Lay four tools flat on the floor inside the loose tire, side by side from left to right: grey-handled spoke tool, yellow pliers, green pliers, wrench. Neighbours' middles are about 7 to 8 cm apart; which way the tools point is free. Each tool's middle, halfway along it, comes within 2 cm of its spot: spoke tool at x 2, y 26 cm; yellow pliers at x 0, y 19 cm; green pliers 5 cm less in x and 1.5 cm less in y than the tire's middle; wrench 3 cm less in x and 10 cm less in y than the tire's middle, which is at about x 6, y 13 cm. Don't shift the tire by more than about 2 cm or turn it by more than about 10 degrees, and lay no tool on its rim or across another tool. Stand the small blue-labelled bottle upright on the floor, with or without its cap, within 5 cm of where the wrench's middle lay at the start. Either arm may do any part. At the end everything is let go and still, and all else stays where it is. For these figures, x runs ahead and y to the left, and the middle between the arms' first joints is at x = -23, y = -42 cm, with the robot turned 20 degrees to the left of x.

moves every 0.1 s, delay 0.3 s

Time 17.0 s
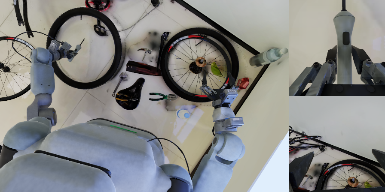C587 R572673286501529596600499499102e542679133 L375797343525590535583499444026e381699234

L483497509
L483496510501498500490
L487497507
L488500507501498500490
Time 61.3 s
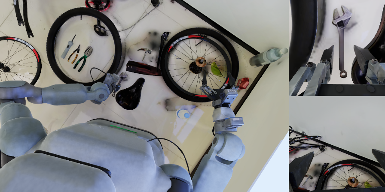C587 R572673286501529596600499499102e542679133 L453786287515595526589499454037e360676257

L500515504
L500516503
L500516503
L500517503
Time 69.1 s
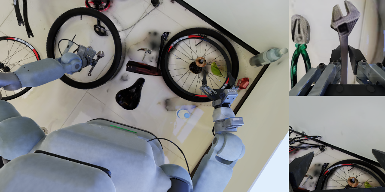C587 R572673286501529596600499499102e542679133 L417786325516595526587499451015e349657262

L494513505
L493514504
L493514504
L495515501
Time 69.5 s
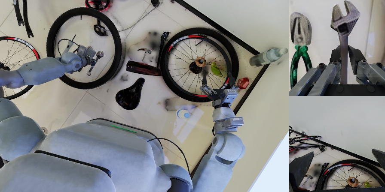C587 R572673286501529596600499499102e542679133 L414792327516595526587499451015e351658264

L496516500
L497515499
L497511499e506502506
L497508500e505500506
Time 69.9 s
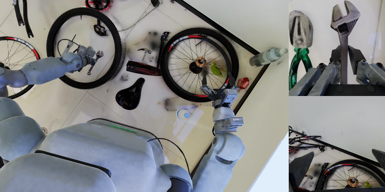C587 R572673286501529596600499499102e542679133 L413797328516595527587499451015e353660265

L498504501500500501524
L499501502500500501524
L499500501500500500520
L499500500500500500507
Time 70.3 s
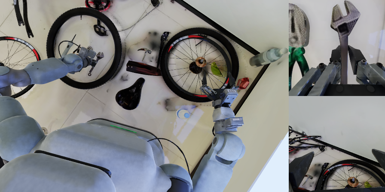C587 R572673286501529596600499499102e542679133 L413800328516595526587499451017e355662267

L498500499
L498501499
L498501499
L499494499
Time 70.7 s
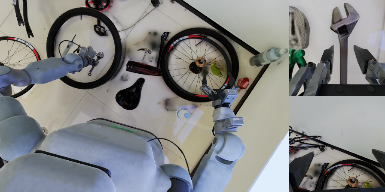C587 R572673286501529596600499499102e542679133 L413800328516595527587499451037e355662267

L499488499
L500484500
L503487500
L503487501
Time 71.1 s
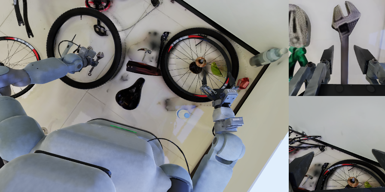C587 R572673286501529596600499499102e542679133 L412799327515595526587500451037e354660266

L502485500
L501483500
L502483500
L503484500
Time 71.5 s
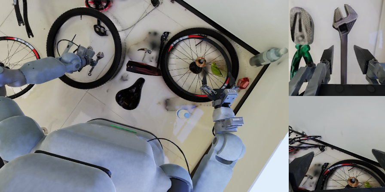C587 R572673286501529596600499499102e542679133 L412794327515595526587500451037e351657266

L502484501e495487503
L502483501e495486503
L501484499
L501484498
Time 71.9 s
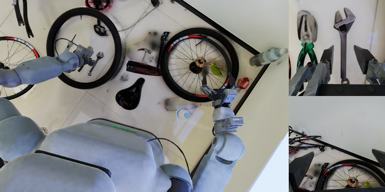C587 R572673286501529596600499499102e542679133 L412788327515595526587499452037e349653265

L501485498
L502484499
L503484500
L502483500
